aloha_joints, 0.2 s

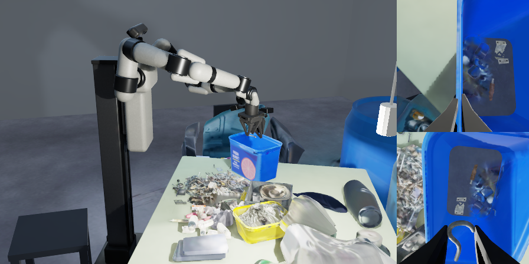R joints -81 31 -81 -75 0 -12 -69, 488 -82 203, -3 7 -100, 68 73 3, 28. L joints -36 24 -35 -98 32 64 -19, 542 18 153, 33 -48 -81, -75 -66 9, 3. Camera 447 -1814 831, -10 93 -34, 99 10 0
[-0.624, 0.423, -0.617, -1.710, 0.567, 1.123, -0.335, 0.03, -1.413, 0.536, -1.422, -1.316, -0.006, -0.213, -1.198, 0.31]

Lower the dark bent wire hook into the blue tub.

[-0.624, 0.423, -0.617, -1.710, 0.567, 1.123, -0.335, 0.00, -1.296, 0.462, -1.348, -1.140, -0.037, -0.295, -1.201, 0.00]
